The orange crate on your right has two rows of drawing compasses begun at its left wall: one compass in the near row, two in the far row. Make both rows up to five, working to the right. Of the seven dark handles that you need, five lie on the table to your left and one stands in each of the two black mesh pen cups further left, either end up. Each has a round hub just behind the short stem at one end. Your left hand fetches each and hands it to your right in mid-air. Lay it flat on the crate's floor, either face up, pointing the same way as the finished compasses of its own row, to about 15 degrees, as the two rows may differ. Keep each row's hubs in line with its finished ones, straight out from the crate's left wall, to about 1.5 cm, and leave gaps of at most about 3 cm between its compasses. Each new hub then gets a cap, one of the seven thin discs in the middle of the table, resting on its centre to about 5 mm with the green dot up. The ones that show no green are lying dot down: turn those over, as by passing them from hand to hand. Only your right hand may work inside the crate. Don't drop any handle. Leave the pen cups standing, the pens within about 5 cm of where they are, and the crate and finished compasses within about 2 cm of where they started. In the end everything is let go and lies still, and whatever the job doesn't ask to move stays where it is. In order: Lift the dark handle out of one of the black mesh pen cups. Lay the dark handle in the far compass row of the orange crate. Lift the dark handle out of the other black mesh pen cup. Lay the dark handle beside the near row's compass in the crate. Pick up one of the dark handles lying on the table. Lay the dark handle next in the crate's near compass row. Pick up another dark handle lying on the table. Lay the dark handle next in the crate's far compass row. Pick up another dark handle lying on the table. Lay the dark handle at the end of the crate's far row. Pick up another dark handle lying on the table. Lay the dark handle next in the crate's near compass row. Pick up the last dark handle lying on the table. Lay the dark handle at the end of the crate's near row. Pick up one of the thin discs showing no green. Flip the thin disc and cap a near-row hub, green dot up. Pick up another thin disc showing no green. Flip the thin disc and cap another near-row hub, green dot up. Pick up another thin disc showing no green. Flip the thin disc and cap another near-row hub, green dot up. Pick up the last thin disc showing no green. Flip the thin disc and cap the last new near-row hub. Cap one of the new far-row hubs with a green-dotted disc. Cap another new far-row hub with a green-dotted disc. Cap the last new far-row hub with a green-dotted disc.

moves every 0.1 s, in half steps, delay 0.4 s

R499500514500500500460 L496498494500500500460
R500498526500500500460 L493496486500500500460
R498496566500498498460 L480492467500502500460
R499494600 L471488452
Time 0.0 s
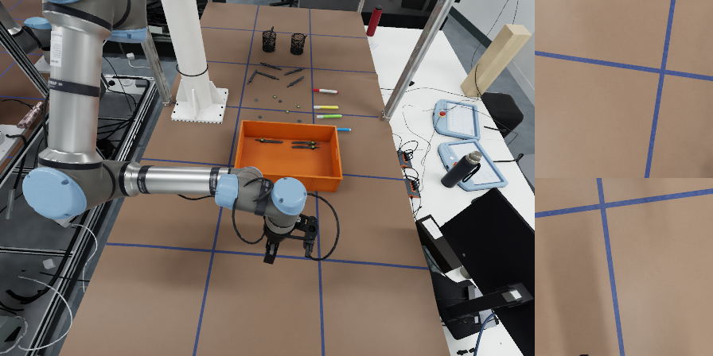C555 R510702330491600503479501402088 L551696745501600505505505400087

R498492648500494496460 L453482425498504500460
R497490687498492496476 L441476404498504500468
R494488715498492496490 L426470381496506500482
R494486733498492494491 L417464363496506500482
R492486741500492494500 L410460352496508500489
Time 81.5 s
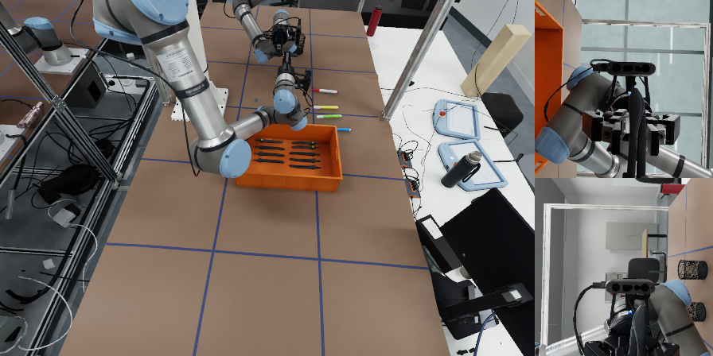C555 R526665529506500600500600500031 L517665527493500400499400500012

R500500500500500502470
R500500500500500502470
hold
R500500500500500500480
R500500500500500500488
R500500500500500500488
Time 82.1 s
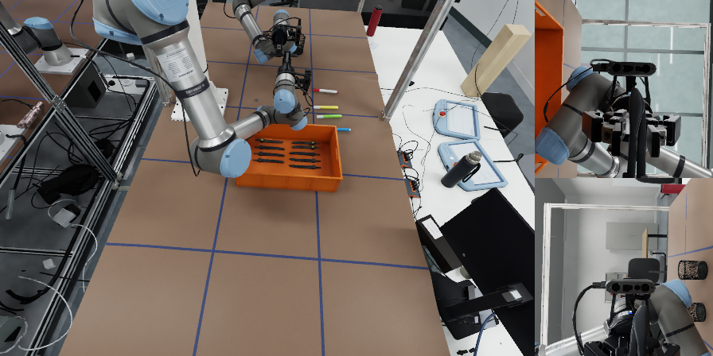C555 R526665529506500600500600500021 L517665527493500400499400500012

R500500500500500500488 L500500502500500500518
L500500502500500500518
R499500488 L500500506500500500518
R498500476 L501500512500500500518
R496504442490500501490 L502504528502500500515
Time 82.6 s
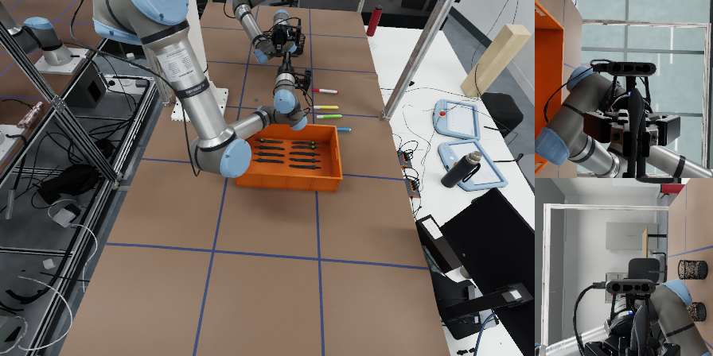C555 R526665529506500600500600500013 L517665527493500400500400500012

R494506410480500499490 L503506540
R490518374446500502490 L504524554514494499500
R484530347416500504490 L502542564526488498500
R480546327390500505490 L500576562546480495500
R480538355406500506490 L499568546542482495500
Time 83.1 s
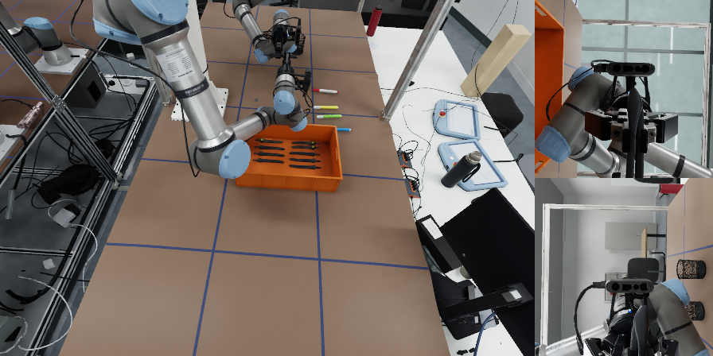C555 R526666526506501600500600499013 L517665528493500400500400500030

R478542355402500507490 L497590540554478492500
R478532383422498507490 L496570526542484495500
R477548363416498506490 L494590528553478490500
R476564345408498506490 L494610530565474486500
R477556367426498505490 L494592524553478488500
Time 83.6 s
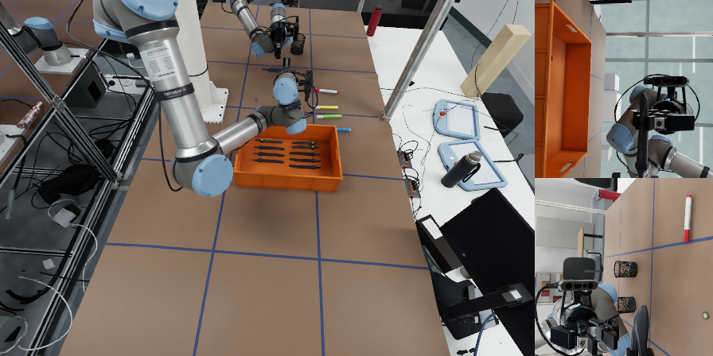C555 R525671506506541591499591459013 L517672536500515401499401485030

R474572349424498507490 L494608530563476484500
R471586336422498507490 L492618535571476479500
R470602318422498505490 L493634539580474475500
R469612306420498505490 L491646543588472470500
R467622302422498505490 L489652547592474466500
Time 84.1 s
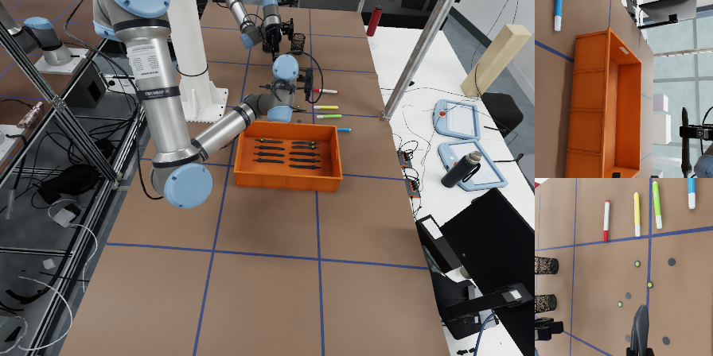C555 R522680485504578562496562422013 L517688541514544411497410456030

R467626302422498505490 L489654549594476462500
R470640326432498505490 L487652547594480460500
R474652347442498504490 L487646545593484458500
R481664391458498503490 L489634541586488460500
R487676425472498502490 L489624539580492463500
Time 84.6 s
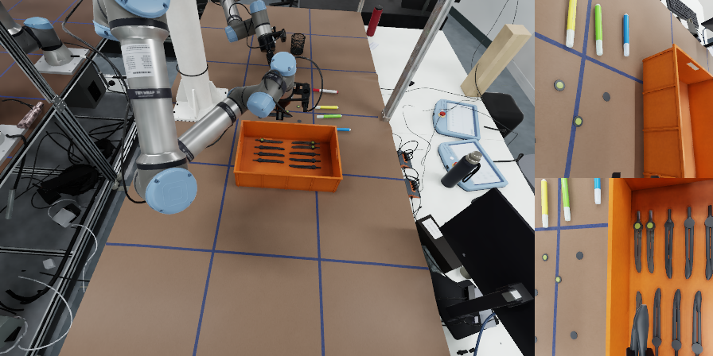C555 R518694461502595530495530405013 L516707545531570436496434425030

R493670456484500501490 L490604533568496467500
R494664476492500501490 L492588527556498472500
R497632486 L493564518543500479500
R497604492 L495548512531500484500
R498568494 L497530508521500489500
